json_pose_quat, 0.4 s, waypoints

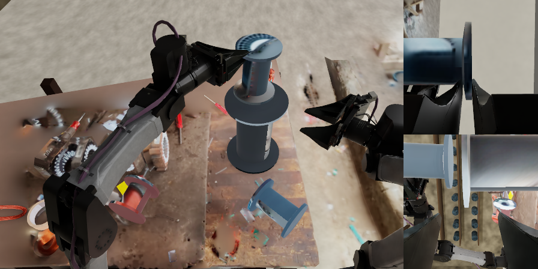R 352 -267 237, 75 66 0, 0 -1 -100, 71. L 435 -106 412, 62 -78 -6, 3 -6 100, 11. Camera -118 25 823, 64 -1 -77, -14 -99 -10
{"right": {"position": [0.352, -0.267, 0.237], "rotation": [0.643, -0.647, 0.288, -0.291], "gripper": 0.071}, "left": {"position": [0.435, -0.106, 0.412], "rotation": [0.646, 0.690, 0.235, 0.228], "gripper": 0.011}}

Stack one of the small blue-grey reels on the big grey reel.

{"right": {"gripper": 0.072}, "left": {"position": [0.428, -0.104, 0.404], "rotation": [0.667, 0.672, 0.226, 0.227], "gripper": 0.000}}
